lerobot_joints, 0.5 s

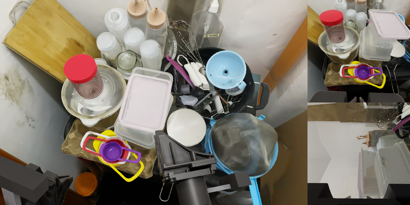R joints 36 78 17 68 9 92, 299 41 277, 88 45 14, 9 12 -99, 29. L joints 6 22 43 -52 9 5, 169 195 249, 86 -7 -50, -8 -100 0, 5. Camera 125 -6 729, 48 15 -86, 28 -96 -1
{"right_j1.pos": 36.2, "right_j2.pos": 77.5, "right_j3.pos": 17.4, "right_j4.pos": 67.9, "right_j5.pos": 9.4, "right_j6.pos": 92.2, "right_grip.pos": 39, "left_j1.pos": 6.2, "left_j2.pos": 21.5, "left_j3.pos": 43.0, "left_j4.pos": -52.0, "left_j5.pos": 9.5, "left_j6.pos": 5.5, "left_grip.pos": 7}

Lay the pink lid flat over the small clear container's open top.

{"right_j1.pos": 28.0, "right_j2.pos": 54.5, "right_j3.pos": 24.0, "right_j4.pos": 22.9, "right_j5.pos": 7.2, "right_j6.pos": 78.6, "right_grip.pos": 7, "left_j1.pos": 6.2, "left_j2.pos": 21.5, "left_j3.pos": 43.0, "left_j4.pos": -52.0, "left_j5.pos": 9.5, "left_j6.pos": 5.5, "left_grip.pos": 8}
